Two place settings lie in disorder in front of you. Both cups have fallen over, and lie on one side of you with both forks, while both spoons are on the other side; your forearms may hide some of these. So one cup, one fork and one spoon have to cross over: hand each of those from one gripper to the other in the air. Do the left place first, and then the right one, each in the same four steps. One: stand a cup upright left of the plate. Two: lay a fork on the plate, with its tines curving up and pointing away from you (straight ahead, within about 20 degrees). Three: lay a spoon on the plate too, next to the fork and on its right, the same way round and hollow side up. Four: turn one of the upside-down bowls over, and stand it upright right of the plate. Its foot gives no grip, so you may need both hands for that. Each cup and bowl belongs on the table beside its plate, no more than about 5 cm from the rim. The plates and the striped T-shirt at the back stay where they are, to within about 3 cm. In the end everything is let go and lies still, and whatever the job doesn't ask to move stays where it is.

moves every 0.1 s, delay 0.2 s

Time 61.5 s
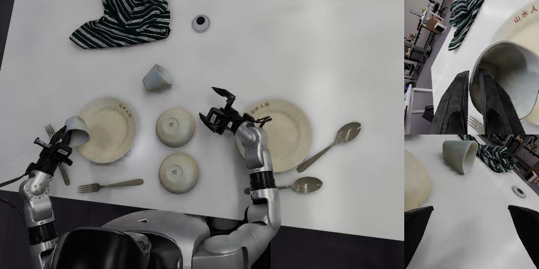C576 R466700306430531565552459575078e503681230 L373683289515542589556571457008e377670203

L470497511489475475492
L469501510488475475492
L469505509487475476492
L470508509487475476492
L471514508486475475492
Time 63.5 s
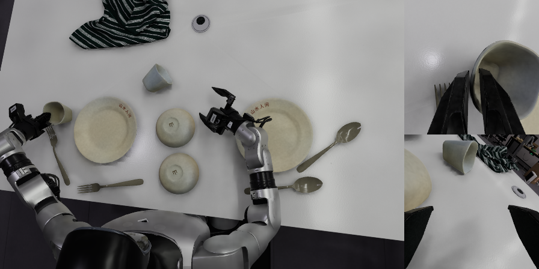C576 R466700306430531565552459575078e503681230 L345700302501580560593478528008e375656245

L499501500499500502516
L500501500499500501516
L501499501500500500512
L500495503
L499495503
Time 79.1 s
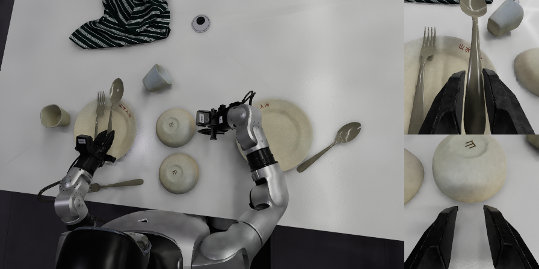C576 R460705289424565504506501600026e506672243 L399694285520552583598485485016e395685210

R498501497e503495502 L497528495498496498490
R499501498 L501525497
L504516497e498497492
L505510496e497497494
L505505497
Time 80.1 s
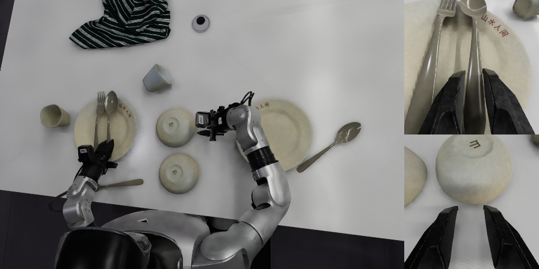C576 R459706288424564502505502600026e507671243 L394706281513554583598481497016e398684201

hold
hold
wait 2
L500500500499500500516
L500500500499500500516
L499500500499500500513
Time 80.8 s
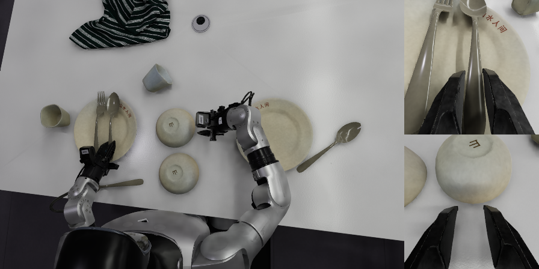C576 R459706288424564502505502600026e507671243 L395706281514555583598480497017e399684200

hold
hold
hold
hold
L498490497
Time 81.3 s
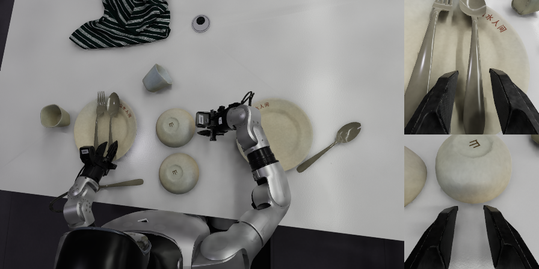C576 R459706288424564502505502600026e507671243 L395706281514555582598480497030e398684201

L496480494
L499473493499509503540
L503472494497517506540
L514480499495526509533
L523488503494529509514
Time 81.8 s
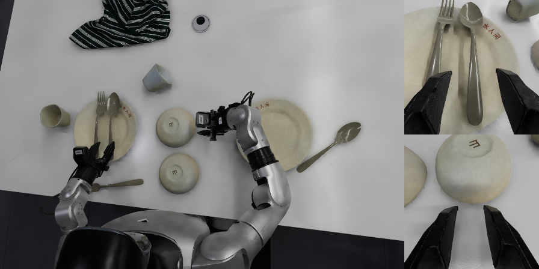C576 R459706288424565502505502600026e507671243 L394699280517556581598483491053e394683203

L527497506492530510505
L529503506491530510500
L527506506491530510500
L525508506492531510500e475471532
L523508507492531511500e480470536
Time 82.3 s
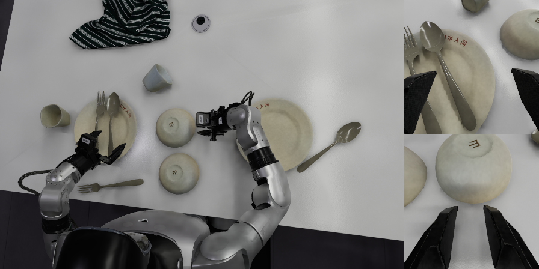C576 R459706288424565502505502600026e507671243 L404694282540567563585498448076e378674215

L523508507492530511500
L523509507492530511500
L519511508493530512500
L519513508492530513500
L518513509493530514500
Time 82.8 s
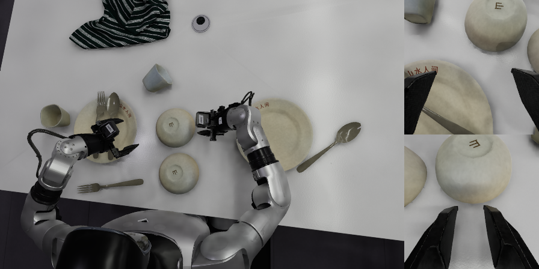C576 R459706288424565502505502600026e507671243 L416695285552579533550503413076e373662232

L517516509493528514500
L516518510494527513500
L510522510496520510500
L505524509498515508500
L499515507500507505500
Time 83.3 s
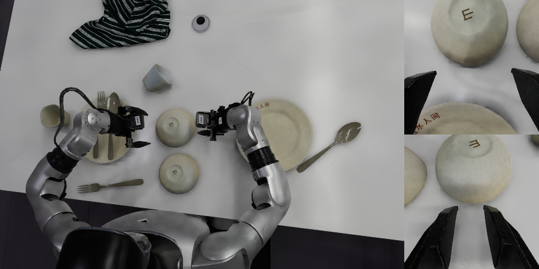C576 R459706288424565502505502600026e507671243 L427701287546589502505499400076e380657249

L498503509502502503500
L497496508
L499494508
L499494508
L499494508
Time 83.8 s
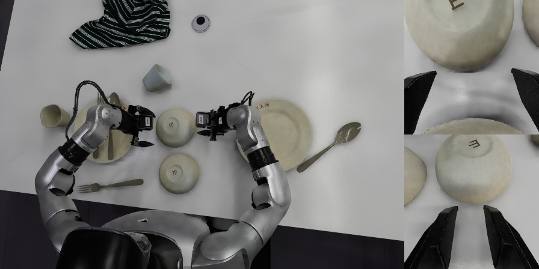C576 R459706288424565502505502600026e507671243 L428707287541591494496496400076e384658252

L499495507
L500496505
L501498502
hold
hold
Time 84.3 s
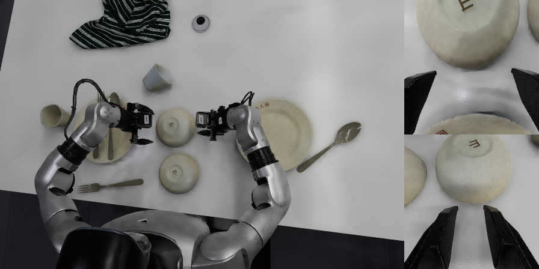C576 R459706288424565502505502600026e507671243 L427706289540592497496498400076e384658253

hold
R497510502 L503511502
R495521505 L506522504
R496523504 L503524503
R499519502 L498520501
R500511499 L497512499
R499506499 L498507499
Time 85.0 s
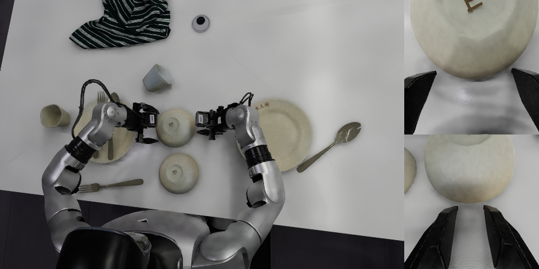C576 R458711290423564503505502600026e504672244 L429711290541591497496498400076e387660253

R499504498 L498504498
R500504498 L498504497
R499504498 L498504497
R499504498 L498504497
R500504498 L498504497
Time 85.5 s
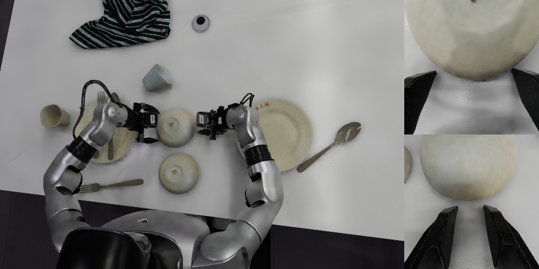C576 R458712290423563503505501600026e504672244 L429712291541591498496499400076e387661253

R500504498 L498504498
R500503498 L499504498
R500503498 L499504498
R501503498 L499503498
R500503498 L499503498
R500503498 L499503498
R500503498 L499503498
R500503498 L499503498
R500503498 L499504498
R500502498 L499503498
R501503498 L499503498
R500502498 L499504497
R500502498 L499504498
R498500498 L502502498
R495498497 L506501497
R494498497 L508501497
R493499497 L510501497
R494499499 L511502497
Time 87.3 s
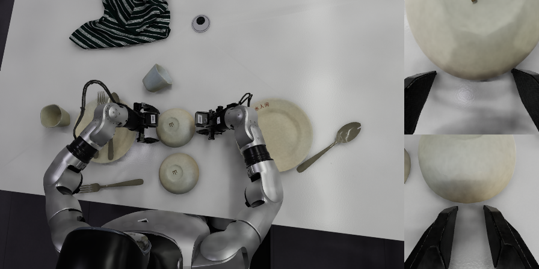C576 R457712290424564504505501600026e503672244 L430712291540592498497499400076e387661254

R493499498 L512501497
R493499498 L513500497
R493499498 L513500496499502498500
R493499497 L512497496499502498500
R493499497 L512495496499503497500
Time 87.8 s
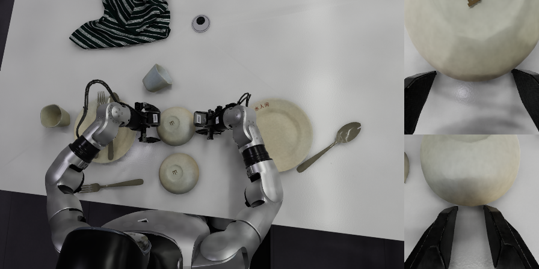C576 R457712290424565504506501600026e503672244 L430712291538592499499499400076e388661254

R493498497 L512492496499503497500
R494498498 L513489497499503496500
R494498497 L513485497500504495500
R494499497 L513482497500504494500
R494499498 L513484498500505494500
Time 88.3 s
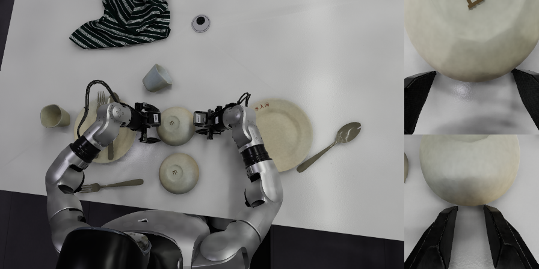C576 R457712290425566504507501600026e503672244 L430712291537593499501498400077e388661254

R495499498 L513488498500505495500
R495499498 L513490498500504495500
R494499498 L513491498500504496500
R495499498 L514486498500504495500
R496499498 L514482498501505494500
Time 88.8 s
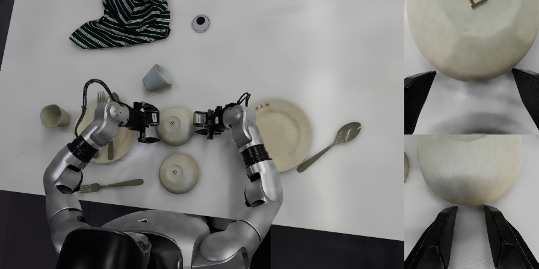C576 R457712290425566504506501600027e503672244 L430709291538592498501498400077e388660254

R496499497 L514479498501504493500
R497499497 L514478498500504493500
R496499497 L513483497500504494500
R495499497 L511489497500503496500
R495499497 L510494497500503497500
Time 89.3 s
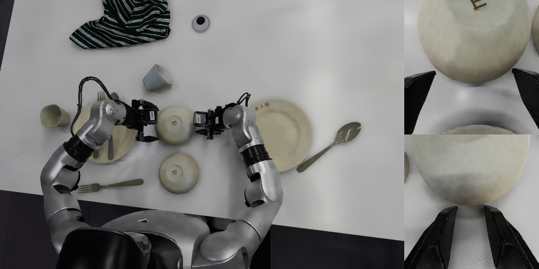C576 R457712290424565504506501600027e503672244 L432704291542591499500498400078e387658255

R496499497 L509495497500503497500
R497499497 L512489497500503495500
R498499497 L515483497500503493500
R499499497 L518480497500503492500
R500499497 L520479498500503492500
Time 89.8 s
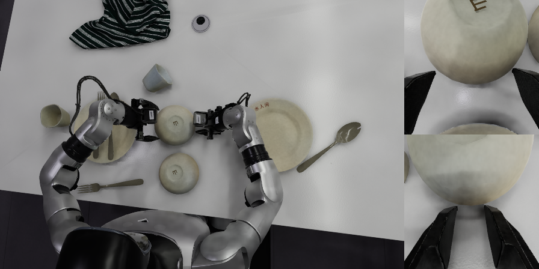C576 R457712290425565504506501600027e503672244 L433702291544590499500499400078e387658255

R499499498 L516486498499503494500
R499499498 L510493498499502497500
R499499498 L506498498
R498499499 L505499497
R498499499 L504500497
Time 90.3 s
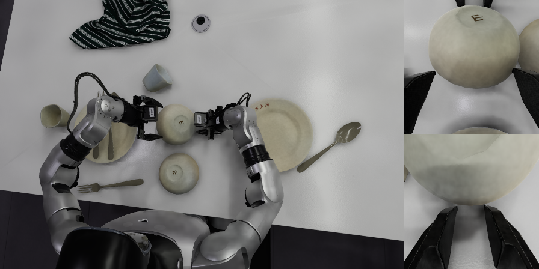C576 R457712290425565504505500600027e504672244 L437696291550587498498499400078e387656256

R499500498 L504500497
R499499499 L504500498
R499499499 L504500498
L504500498
L503501498
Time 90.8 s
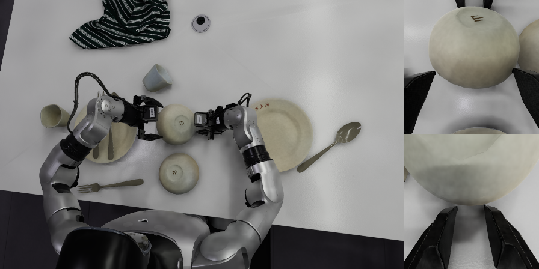C576 R457712290424565504506500600027e504672244 L437695291550587498498499400078e388656256

L503501498
L503501498
L503501498
L503501498
L505499498
R500500499 L507498498499501498500
L509498498
L510497498500501497500
R500500500 L510497498500501497500
L510497498500501496500
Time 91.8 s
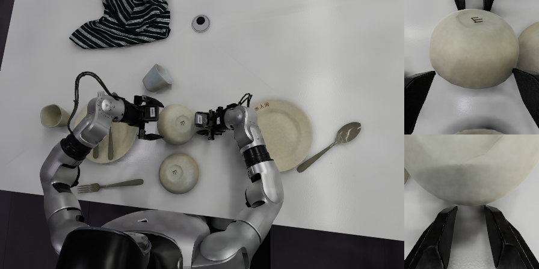C576 R457712290424565504506501600027e504672244 L438695291550586497498498400078e388656256

R501500500 L510497498500501496500
L511497498500501496500
L509499498
L507500498
L506501498
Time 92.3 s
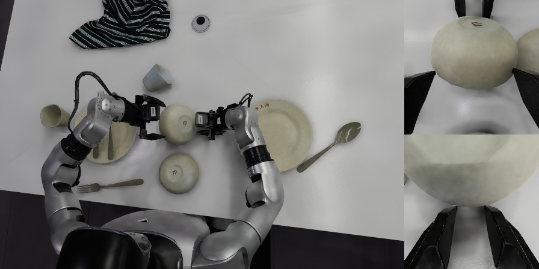C576 R458712290424565504506501600027e504672244 L440693291553585497498498400078e388656257

L506501498
L506502498
L505502498
L505502498
L505502498
L505502498
L505502498
L505502498
L505502498
L505502498
R500500501 L507501498
R501500501 L508500498
L509500498
R502500501 L510499498500501498500
L510499498500502497500
R502500501 L510499498500502497500
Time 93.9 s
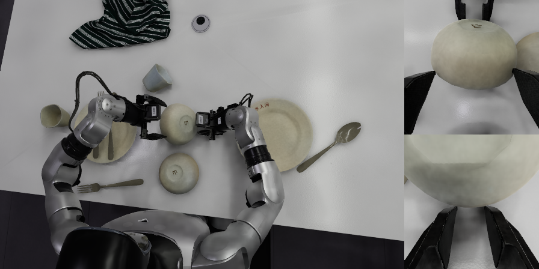C576 R458712290424565503506501600027e504672244 L441692290554584497498498400078e389656257

R502500501 L510500498
L510500498
R501500501 L510501498499501498500
R502500501 L509501498
R502500501 L509502498
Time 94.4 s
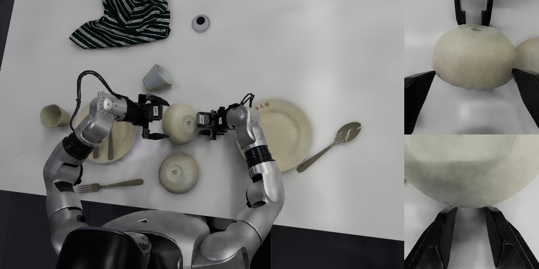C576 R459712290424565503505501600027e504672244 L443691290555583497497499400078e390656257

L509502498499500498500
R502500501 L509502498
L509503498
R502500500 L509504498500500498500
L509504498
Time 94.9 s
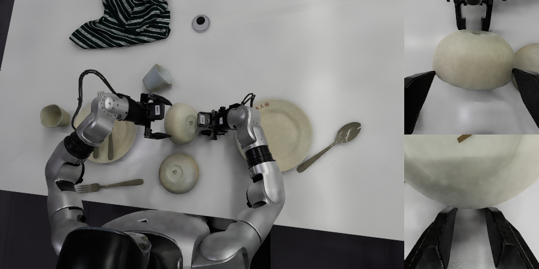C576 R459712290424565503505501600027e504672244 L445690290557582497497499400078e391656258

L507504498
L504506498
L503506498
L503506498
L503506498
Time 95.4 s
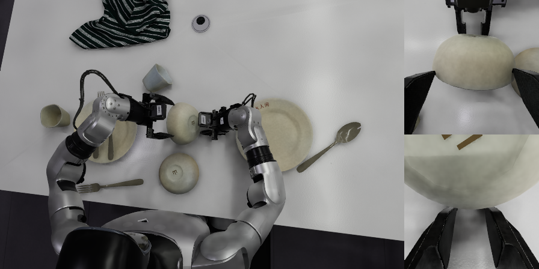C576 R460712290424565504506501600027e505672244 L447689290559581497496499400078e391657258

L503506498
L503506498
L503506498
L503507498
L503507498
L503506498
L503506498
L503506498
R501500500 L504506498
L506505498
R502500500 L507504498
L508504498499500499500
R502500500 L507505498
R503500500 L507505498
R503500500 L506506499
R504500500 L504507499
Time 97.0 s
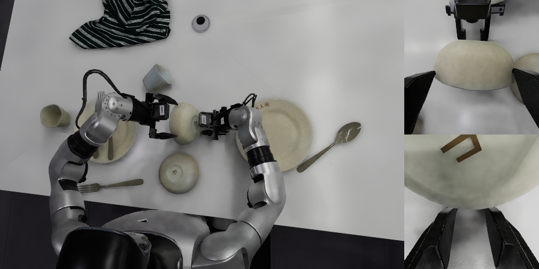C576 R460712290424565504505501600028e505672244 L450688290560580497495500400078e393657259

R504500501 L502508500498497501500
R504500501 L500509501497497501500
R505500501 L499509501498497502500
R506500501 L498509501498496502500
R507500502 L498509502498496503500
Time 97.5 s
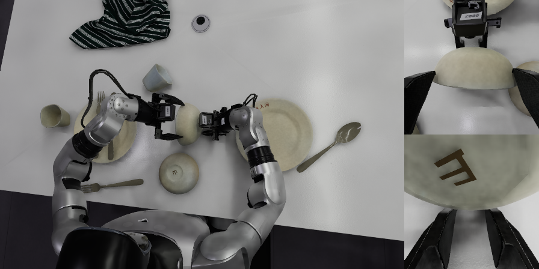C576 R460712289423564503505501600028e505672244 L454687289563578496492501400078e395657260

R507500502 L498509502498496502500
R507500503 L496508503498496503500
R507500503 L494506504498496503500
R507500503 L493501504498495503500
R507500503 L492496504499495503500
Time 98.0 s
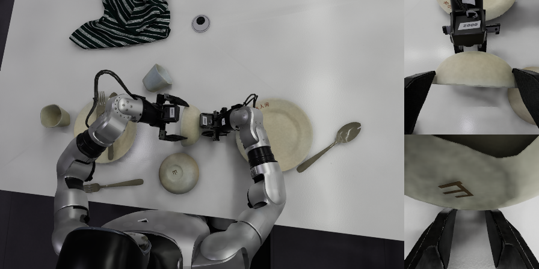C576 R460712289423564502504501600028e505672243 L457687288563577495492500400078e396658260

R507500503 L493496504499496503500
R506500503 L494493505500497502500
R504500503 L494492506501497501500
R503500502 L494492506501497501500
R502500502 L494491506501497501500
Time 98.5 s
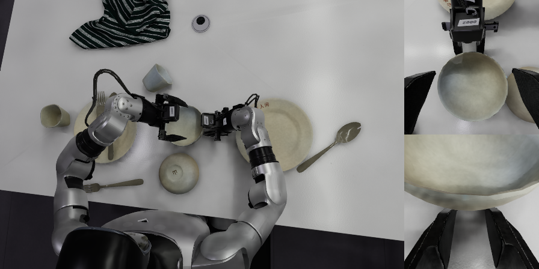C576 R461712289423564502504502600027e505672243 L457686288562578494494497400078e397656261

L495490506501497501500
L494491506501497501500
Re502496503 L494494506501497502500
Re502496503 L494497506501497502500
R498500499 L495498506501497501500
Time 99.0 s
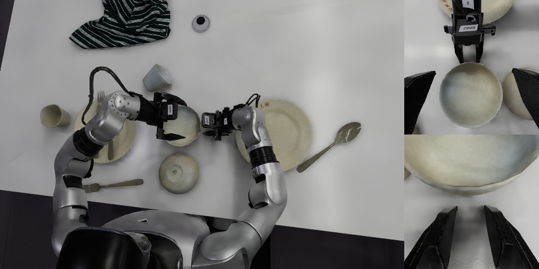C576 R462712289424564503505502600027e506672243 L456683288562578494493497400078e397655262

R497500498 L495499505501497501500
R498500499 L495499506501497501500
R498500499 L494499506501497501500
L496499505501497501500
L497499504
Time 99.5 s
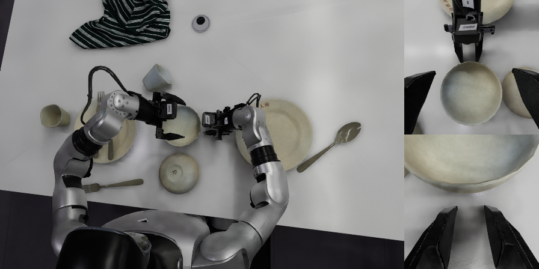C576 R462712289424565503505501600027e506671244 L456682288562579494494497400078e397654262

L498500502
hold
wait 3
R512494500 L493494500502502501500
R524489500500501500500 L485487500503503502500
R541476501501510502500 L477489493509509506465
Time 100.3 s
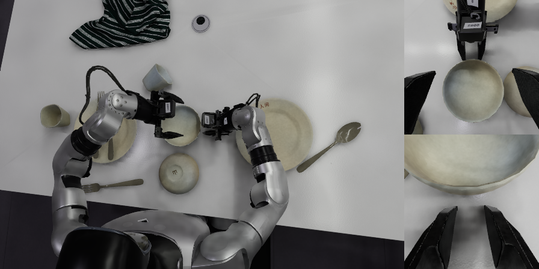C576 R462712289424565503505501600027e507670243 L455682289561579496496498400078e396653261

R549464504503517505500 L474496486513515509466
R557462505504523507500 L476510477518521512479
R561467507505525507500 L478522473520523514500
R556483507505521506500 L483528471521524514500
R548495508506515505500 L485529473521524514500
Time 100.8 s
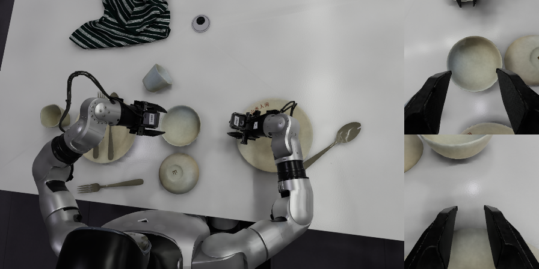C576 R484704287425564517525503597027e517666234 L443681286551586502479515403044e387650257

R529500507505508503500 L490530478515518510500
R516499505503504501500 L493530484511513507500
R505497503 L498520491505507503500
R503497503 L499510495502504502500
R502496503 L500504498
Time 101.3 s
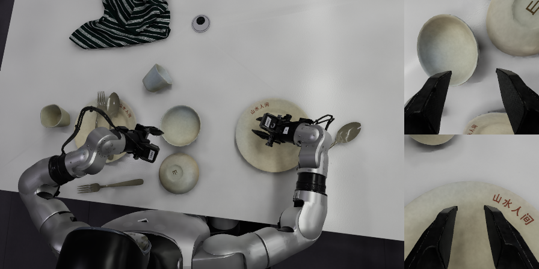C576 R498703288427560533541501591027e521665229 L437693277540591512452532418044e379652250

R502496503 L500503498
R502497502 L500503498
R501498501 L500503499
L500502499
L500502499
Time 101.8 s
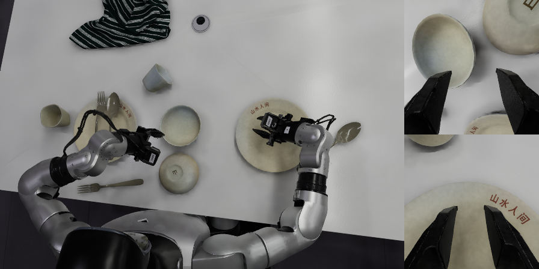C576 R499703289427560534542500591027e521665229 L437694276539591513450533420044e378653249

hold
hold
hold
hold
hold
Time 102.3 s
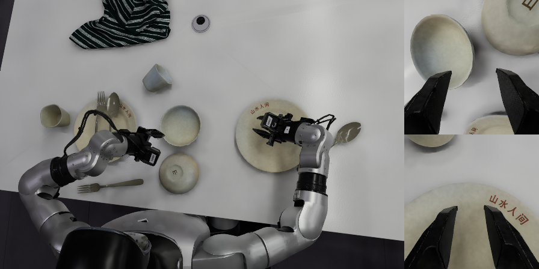C576 R499703289427559534542500591027e521665229 L437694276539591512449532420044e379653250

L504507502
L508515504
L511523505
L510528506
L509526506
L506523505
